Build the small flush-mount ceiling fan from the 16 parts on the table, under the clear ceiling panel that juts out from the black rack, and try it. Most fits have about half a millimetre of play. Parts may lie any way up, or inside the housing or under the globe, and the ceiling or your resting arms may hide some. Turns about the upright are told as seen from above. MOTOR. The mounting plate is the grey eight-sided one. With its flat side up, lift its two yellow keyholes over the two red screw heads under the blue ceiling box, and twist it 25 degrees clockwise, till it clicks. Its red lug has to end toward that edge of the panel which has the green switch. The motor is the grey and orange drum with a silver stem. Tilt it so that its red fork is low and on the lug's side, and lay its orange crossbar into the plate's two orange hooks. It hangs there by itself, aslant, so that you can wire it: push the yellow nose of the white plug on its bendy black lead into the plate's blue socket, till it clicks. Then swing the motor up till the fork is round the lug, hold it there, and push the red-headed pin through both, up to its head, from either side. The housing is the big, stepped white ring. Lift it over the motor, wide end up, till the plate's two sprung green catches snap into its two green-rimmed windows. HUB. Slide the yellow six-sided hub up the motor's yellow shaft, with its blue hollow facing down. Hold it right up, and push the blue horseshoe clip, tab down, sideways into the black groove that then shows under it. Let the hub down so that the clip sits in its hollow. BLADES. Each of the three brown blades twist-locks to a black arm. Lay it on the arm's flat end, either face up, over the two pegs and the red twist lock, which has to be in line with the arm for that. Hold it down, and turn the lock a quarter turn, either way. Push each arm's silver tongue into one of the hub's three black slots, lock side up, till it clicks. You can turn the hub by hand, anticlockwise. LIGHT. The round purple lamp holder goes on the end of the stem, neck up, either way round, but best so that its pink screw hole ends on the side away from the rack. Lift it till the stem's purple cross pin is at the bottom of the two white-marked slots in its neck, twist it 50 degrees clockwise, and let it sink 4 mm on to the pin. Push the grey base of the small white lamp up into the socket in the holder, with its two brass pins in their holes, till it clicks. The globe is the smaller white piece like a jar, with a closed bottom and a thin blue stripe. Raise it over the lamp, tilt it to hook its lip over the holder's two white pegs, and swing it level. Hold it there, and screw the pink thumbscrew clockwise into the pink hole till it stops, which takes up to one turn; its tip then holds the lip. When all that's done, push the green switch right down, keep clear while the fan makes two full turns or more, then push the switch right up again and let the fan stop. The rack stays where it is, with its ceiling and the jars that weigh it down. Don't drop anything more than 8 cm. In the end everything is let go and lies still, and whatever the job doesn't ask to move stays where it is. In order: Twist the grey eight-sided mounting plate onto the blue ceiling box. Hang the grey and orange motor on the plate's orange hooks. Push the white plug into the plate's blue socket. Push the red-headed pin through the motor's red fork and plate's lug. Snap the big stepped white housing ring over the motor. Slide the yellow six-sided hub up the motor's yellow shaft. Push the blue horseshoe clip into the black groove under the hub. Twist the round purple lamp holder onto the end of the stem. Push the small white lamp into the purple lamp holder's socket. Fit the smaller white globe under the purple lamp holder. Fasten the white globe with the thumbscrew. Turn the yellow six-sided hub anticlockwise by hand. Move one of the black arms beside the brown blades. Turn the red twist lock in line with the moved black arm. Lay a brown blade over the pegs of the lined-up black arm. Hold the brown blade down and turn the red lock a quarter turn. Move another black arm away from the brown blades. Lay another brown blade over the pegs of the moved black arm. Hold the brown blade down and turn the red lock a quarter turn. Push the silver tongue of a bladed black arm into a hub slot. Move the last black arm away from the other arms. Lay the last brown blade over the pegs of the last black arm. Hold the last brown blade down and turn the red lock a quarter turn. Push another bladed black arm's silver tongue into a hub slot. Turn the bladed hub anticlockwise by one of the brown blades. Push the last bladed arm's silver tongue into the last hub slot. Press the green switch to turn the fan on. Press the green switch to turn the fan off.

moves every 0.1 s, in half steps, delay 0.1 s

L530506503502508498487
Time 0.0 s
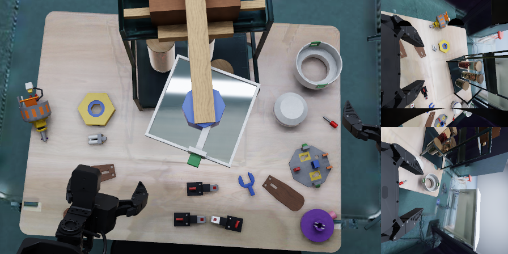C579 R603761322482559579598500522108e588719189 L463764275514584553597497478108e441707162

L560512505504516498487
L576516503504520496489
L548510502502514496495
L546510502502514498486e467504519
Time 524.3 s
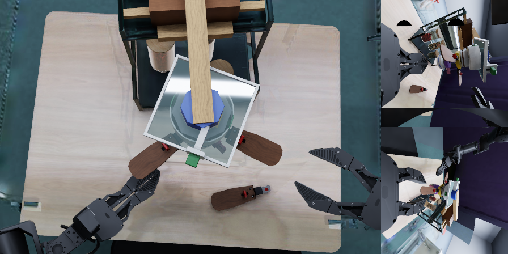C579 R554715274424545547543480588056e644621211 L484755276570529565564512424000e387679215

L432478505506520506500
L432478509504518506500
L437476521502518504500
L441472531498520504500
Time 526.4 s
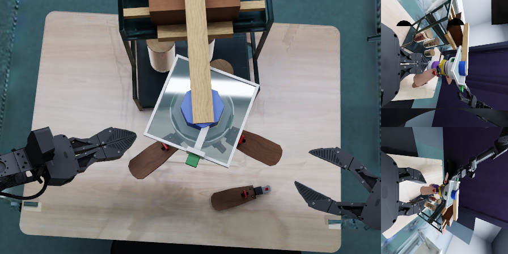C579 R554715274424545547543480588056e644621211 L476730290582545537541501409000e382646223

L507508474
L511500471
L511500470498498500500
L516502463
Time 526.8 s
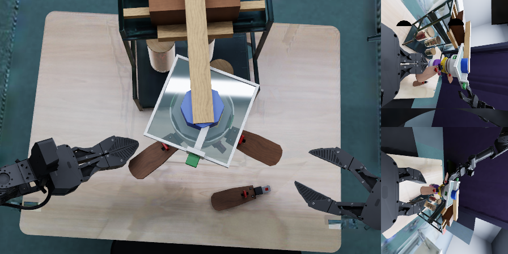C579 R554715274424545547543480588056e644621211 L477732286581545538542501409000e382646222

L522502455498498500500
L526500453498496498500
L528500453
L532500453498496500500
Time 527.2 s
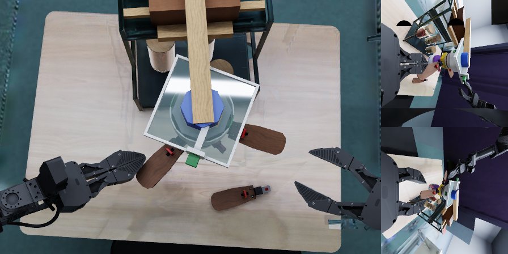C579 R554715274424545547543479588056e644621211 L481732279580545540545501411000e382645222

L534500456
L538500458498498498500
L538500464498496498500
L543500466
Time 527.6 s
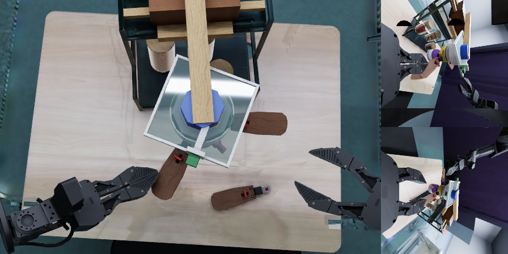C579 R554715274424545547543479588056e644621211 L487732272578545543547501412000e382646222

L547498466498498498500
L547498472500496498500
L549498474
L551498478498496498500
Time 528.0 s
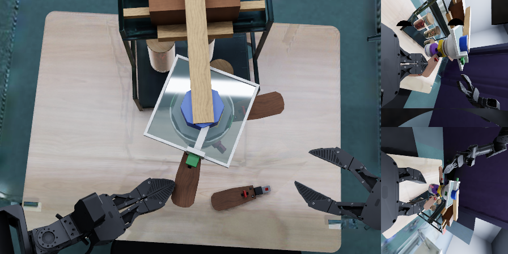C579 R554715274424545547543479588056e644621211 L495732267577545545550501413000e381652221

L551496482
L552492488500498498500
L552494492500496498500
L552492496
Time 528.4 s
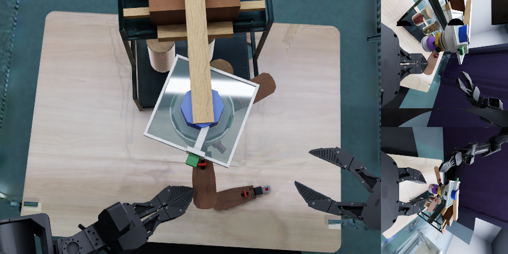C579 R554715274424545547543479588056e644621211 L505733264576546546552500415000e382662219

L552492500500496498500
L548492506
L544492504
L528494505502498500500
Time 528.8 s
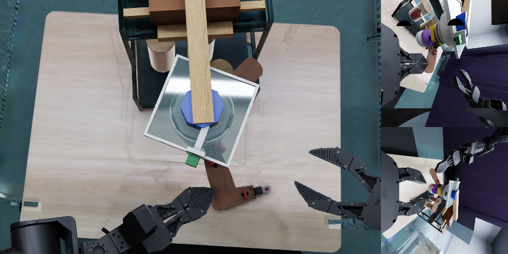C579 R554715274424545547543479588056e644621211 L515733264575546548554500416000e385674217

L522494505
L522494505
L514494503
L512496503500498498500
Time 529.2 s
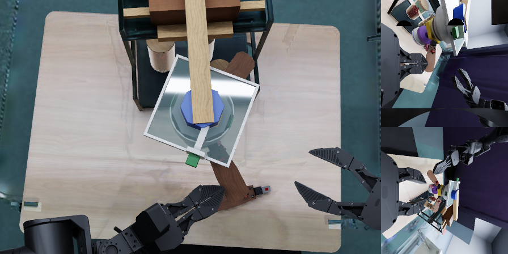C579 R554715274424545547543479588056e644621211 L519732264574546549555500416000e388681217

L512498505
L514498503
L506498502
L506498502
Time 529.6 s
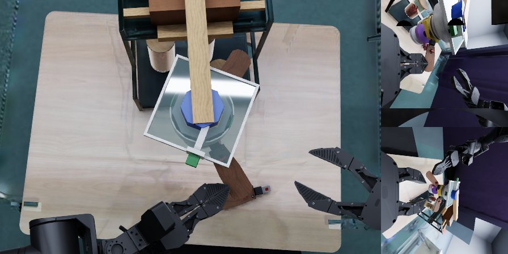C579 R554715274424545547543479588056e644621211 L521732265574545549555500417000e389684217

L508500504
L512498503
L510498504500498500500e510518494
L506500502
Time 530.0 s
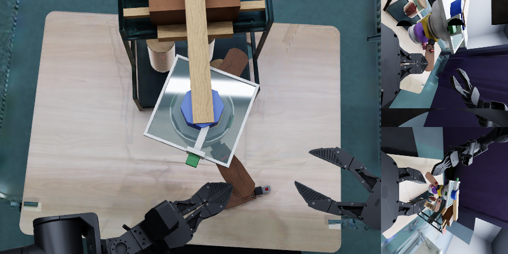C579 R554715274424545547543479588056e644621211 L523732266574545549555500417000e390686217

hold
hold
hold
L479502485
L457508470
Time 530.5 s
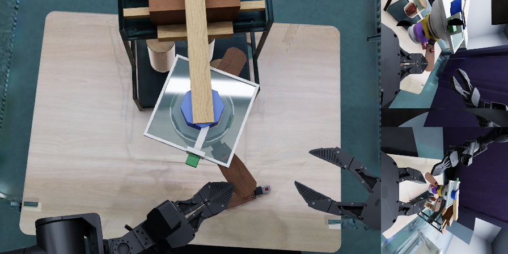C579 R554715274424545547543479588056e644621211 L522732266574545550556500417000e390686216

L465544472498508502524
L485572483496512504524
L492574496498510504521
L498568498498510502533
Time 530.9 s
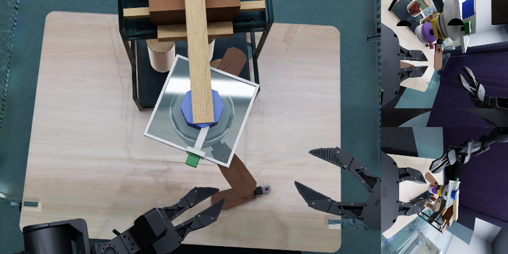C579 R554715274424545547543479588056e644621211 L518740262576546546551500414019e388682215

L500574500498510502527
L500578500498510502520
L498550500500506502508
L498550502500506502521
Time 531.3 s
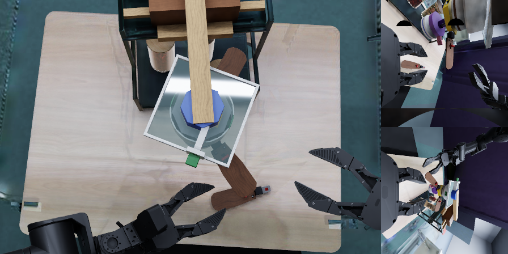C579 R554715274424545547543479588056e644621211 L518753261579547540545500411047e391688214

L502560500498512502519
L498580500498512504514
L498548502500506502506e518526489
L498550500498506502500e519528487
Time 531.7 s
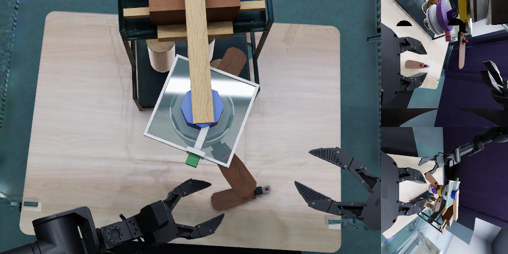C579 R554715274424545547543479588056e644621211 L518764261581548534538501408066e395694214

L500562500498510502500
L498574502500510502500
L498548504500506502500
L498542500498504502500
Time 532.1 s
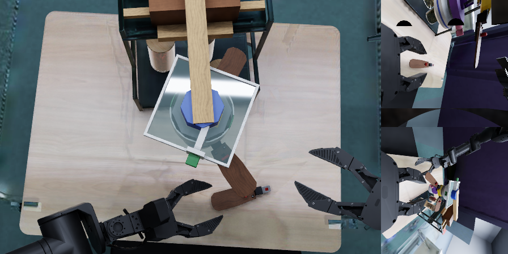C579 R554715274424545547543479588056e644621211 L519775261583548529533500405067e400700212

L500536500500506500500
L500538498500506502500
L498532500500504502500
L500524500500504500500
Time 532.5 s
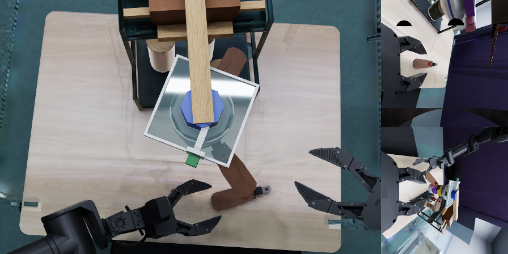C579 R554715274424545547543479588056e644621211 L519782261583549526529501404067e403703213

L500520498
L500516500500502500500
L500514498498504500500
L500514498
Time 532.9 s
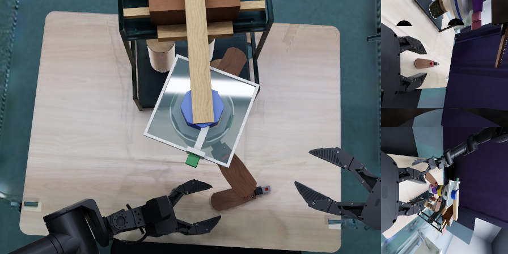C579 R554715274424545547543479588056e644621211 L519786261584549524527500404067e405705213

L500512500
L500512498
L500510498500502502500
L500504498
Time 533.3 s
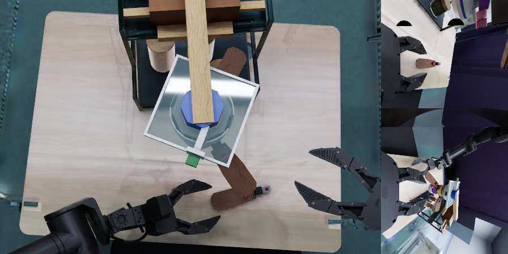C579 R554715274424545547543479588056e644621211 L519788261584550523527500404067e406706214

hold
hold
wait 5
L512516501502502500500
L522528505
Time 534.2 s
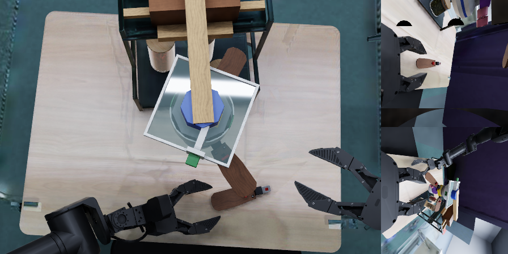C579 R554715274424545547543479588056e644621211 L519789261584550522526500403067e407707214

L524530507502502498500
L512516505
L508514506
L512514503
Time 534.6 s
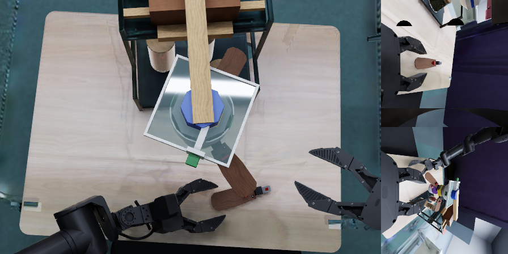C579 R554715274424545547543479588056e644621211 L523793262584549522524501403067e411710215

L516514503
L512512503
L510508504502500500500
L506504502
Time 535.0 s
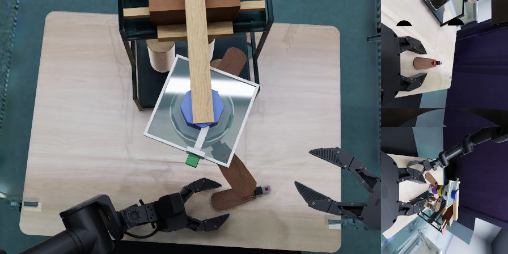C579 R554715274424545547543479588056e644621211 L525795263584549522524502403067e414712215

L506504502500500500495
L508506504500500500495
L510506502
L510506502
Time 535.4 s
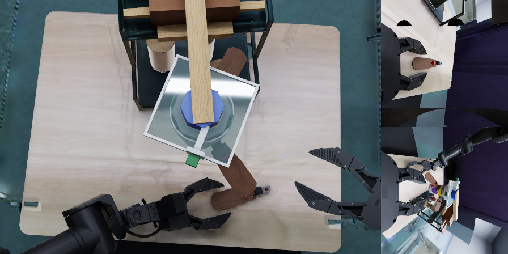C579 R554715274424545547543479588056e644621211 L526796263584549522524502403064e415713216

L506504502500500500484
L502502500500500500484
L500502500500500500487
L500502500500500500495
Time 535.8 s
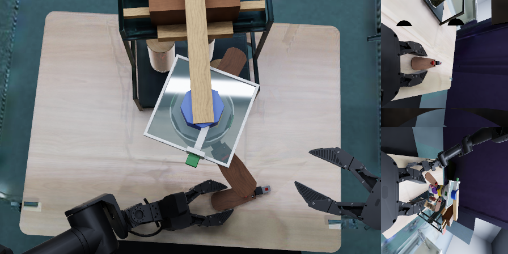C579 R554715274424545547543479588056e644621211 L527796263584549522524502403050e416713216

hold
hold
hold
hold
L502500500500500500484
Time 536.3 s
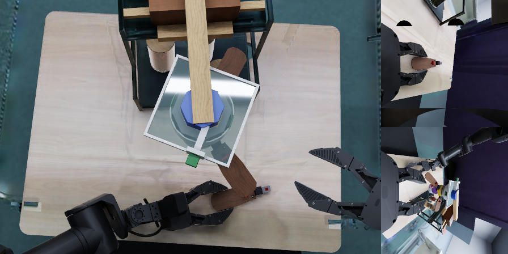C579 R554715274424545547543479588056e644621211 L527797263584549522524502403047e416713216

L500500500500500500484
L500500500500500500487
L500500500500500500487
L500500500500500500487
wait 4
L498472500
L496444500
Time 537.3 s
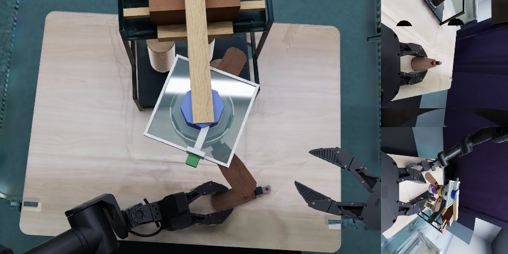C579 R554715274424545547543479588056e644622211 L527796263584549522524502403045e415713216

R508526492502508504524 L480436507500504500490
R515554485506516506524 L463442514500508500490
R517566477504518508519 L455454520500508502490
R497562484502518508508 L451454522498510500490
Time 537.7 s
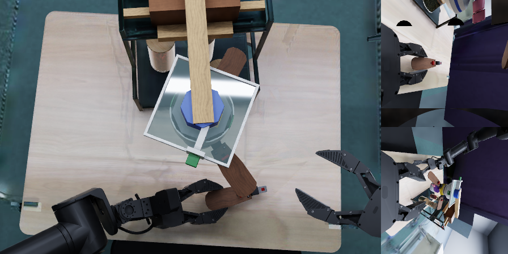C579 R556721272427542554549477584075e646630209 L522786264585550518520501402045e407707217

R480560493502518508500 L447454520498512500490
R470558495502518508500 L439454527500512502490
R478540495500512506500 L463466520500508500490
R472536497500512506500 L463466520500506500490e480476501
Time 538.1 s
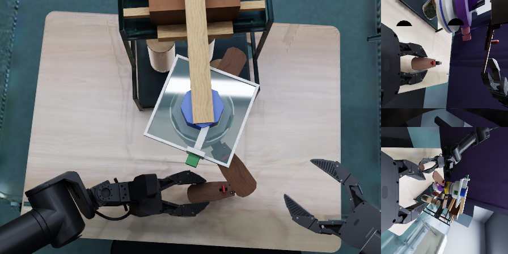C579 R553732271432537563560477577079e648648206 L511778267585551510512499401045e400699220

R464544504502514506500 L453458516498508498490
R454550502502516508500 L439454525498508500490
R468534501500512506500 L461468518500506500490
R464530504500512506500 L465464518500506498490
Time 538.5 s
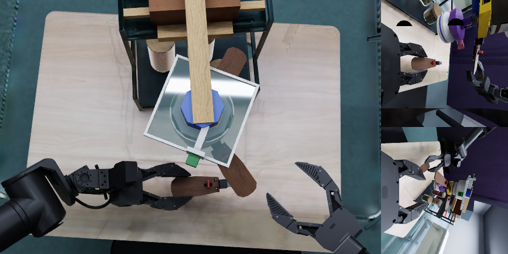C579 R547740272437534570568478571079e646664202 L502771270586551504506497400045e395692221

R456534510502514506500 L455456516498508498490
R442538507500516508500 L441452527500508500490
R460526504498512504500 L463466520
R458524506498512506500 L463466520498504498490
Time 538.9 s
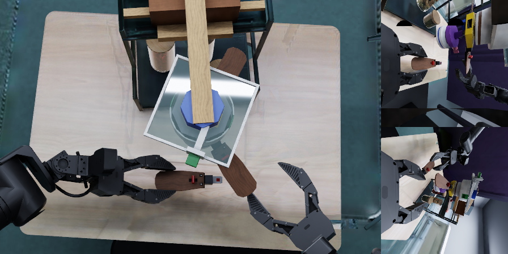C579 R539746274443531576575480563079e640680199 L494763273586550498500496400045e391686223

R452530512500514506500 L455456518496506496490
R440536511500516508500 L443450531500504498490
R460522508500510506500 L463468522
R458520508500510506500 L465466522498502500490
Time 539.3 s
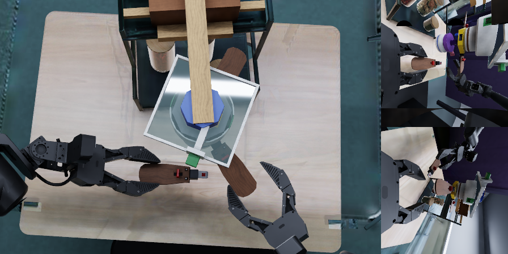C579 R530752276450529581581483556079e631693196 L485755276587548494497494400045e389680224

R451526514502516506500 L459454524496502498490
R437530513500518508500 L448448536498502500490
R456520508498510506500 L465466524
R456518510498510506500 L469464527498498500490
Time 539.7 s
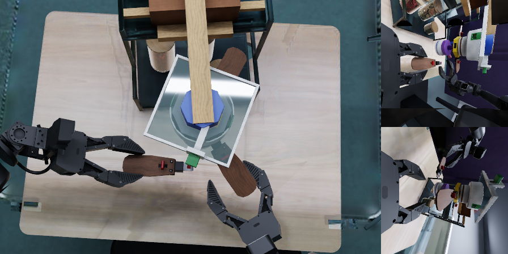C579 R521757278457526586587486548079e619705193 L477747279587547490494491401045e387675225

R449522516500514508500 L465454530496496498490
R435524517500518510500 L456446540496494500490
R456518512500512506500 L469464527
R456514510498512506500 L473464531498496502490
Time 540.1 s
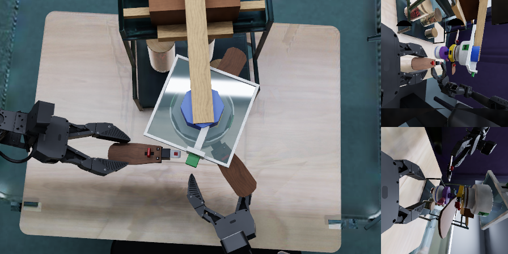C579 R511761281464525590592491539079e606713192 L471739285588546491496488401045e385670225

R457518514498516508500 L472458537494494500490
R447514514500514510500 L468452545496492502490
R458514512500512506500 L474462535498492502490
R464510512500512506500 L491474522
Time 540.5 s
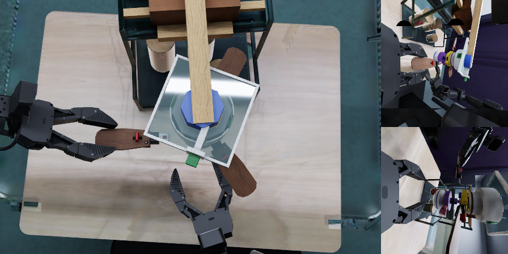C579 R503765283472523593595495530079e593718192 L466731291588547493500484401045e384667226

R466508509498512508500 L505486514
R472506509498510506500e457510518 L512488509498500500490
R478504509500508504500e467508521 L512488507
R480502507500504504500 L508490506
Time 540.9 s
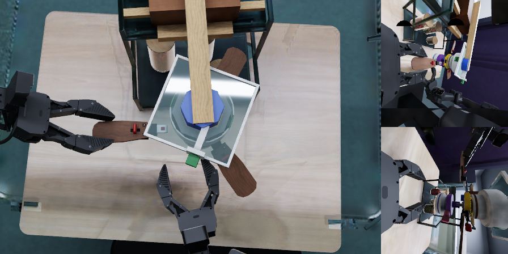C579 R498766285478523595597499522079e583720193 L466729294588548493502483402045e384666226

R482504503500504504500 L508492506500498500490
R486504503500504502500 L508492504
R486502505500504502500 L506492504
R488500505500504502500 L502492506
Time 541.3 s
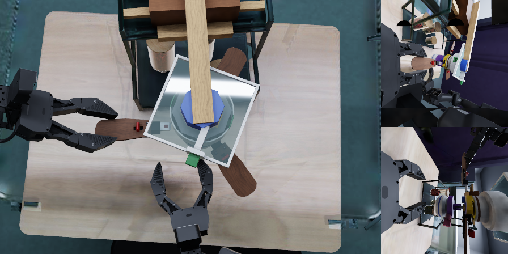C579 R495767286481523595598501520079e579721195 L467728295588548494503482402045e384666227

R488500505500504502500e485502521 L504492506
R492500504e491502524 L506494504
R490498502 L506494502
R496498500 L502496502
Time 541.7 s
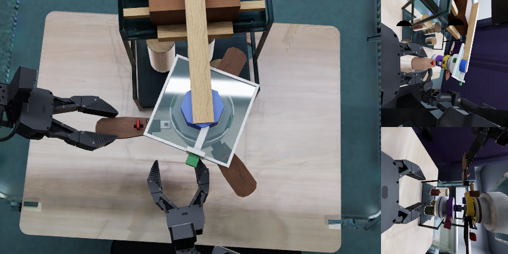C579 R493767287482522596598502518079e576721198 L467728295588548494503482402045e384666227

L502496502
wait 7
L504498500504498500490
L508496502506498500490
L508496498506498500490
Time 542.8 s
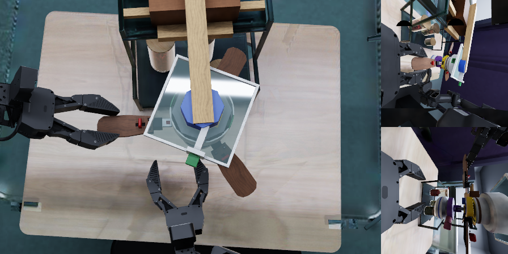C579 R493767287482522596598502518079e576721198 L468727296588547496504484401045e384666227

L508496500508498500490
L508498498508498500490
L504500496
L500502494
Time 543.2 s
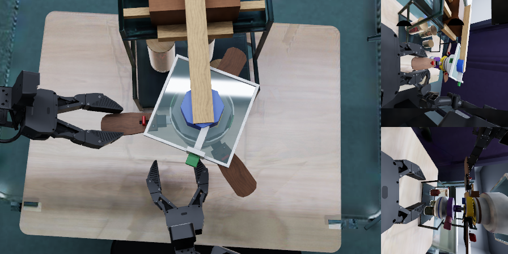C579 R493767287482522596598502518079e576721198 L470725296588547500505490401045e384664226

L498504496
L498504498
L498504498
L498504498
L498504498
L498504498
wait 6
L502500500
hold
hold
hold
hold
L506500500
L510500500
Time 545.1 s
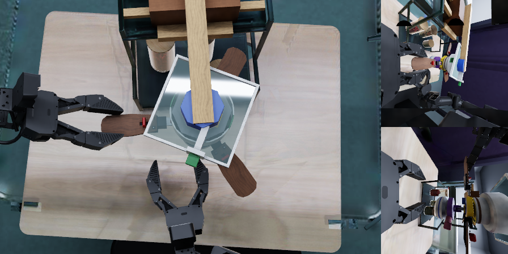C579 R493767287482522596598502518079e576721198 L470726296588547500505490401045e384664226

L512498499
L510498502
L510498502
L512498501
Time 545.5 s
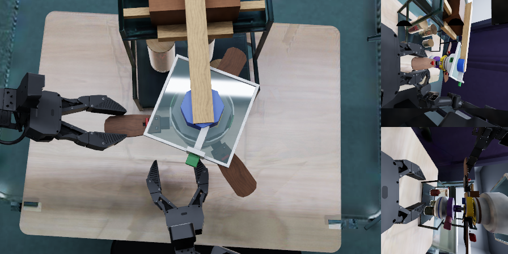C579 R493767287482522596598502518079e576721198 L472726296588548500505489401045e384665226

L512496501
L508496502
L508496502
L512498501
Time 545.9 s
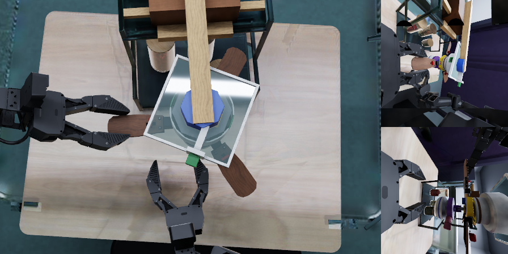C579 R493767287482522596598502518079e576721198 L473726296588547500505489401045e384665226

L514498501
L510496502
L510496502
L512496501
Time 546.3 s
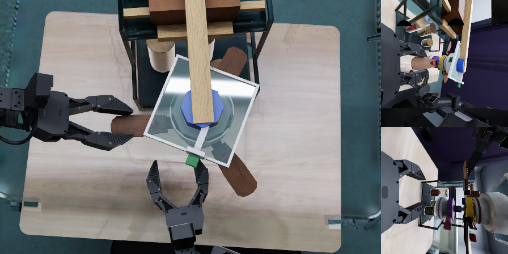C579 R493767287482522596598502518079e576721198 L475727296588548500506489401045e384666227

L514496501
L510494502
L510494502
L512496503
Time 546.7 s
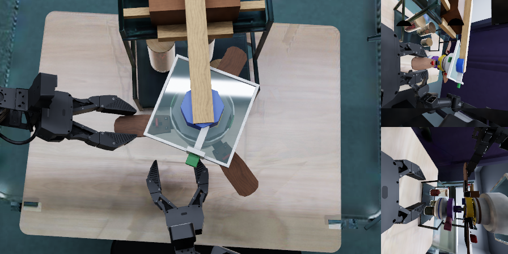C579 R493767287482522596598502518079e576721198 L477727296588548500505489401045e385667227

L514496503
L512494501
L500500500500500500490
hold
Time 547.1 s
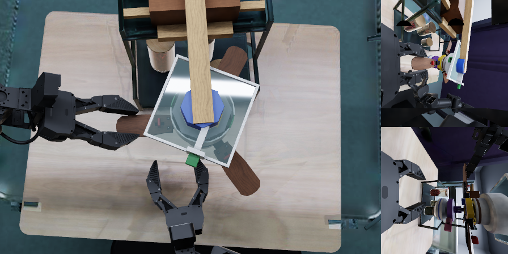C579 R493767287482522596598502518079e576721198 L478727296588548500506489401045e385668227

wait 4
L496500500
L492500500
L490500500
L490500500
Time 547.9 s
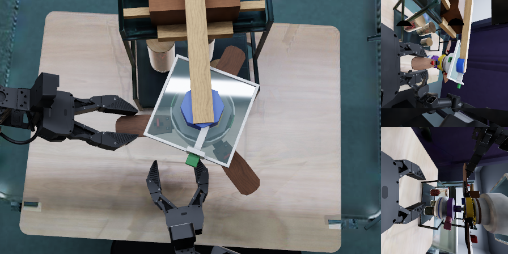C579 R493767287482522596598502518079e576721198 L477727296588548499505489401045e385667227

L494500500
L496500502
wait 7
L496502500
L494502500
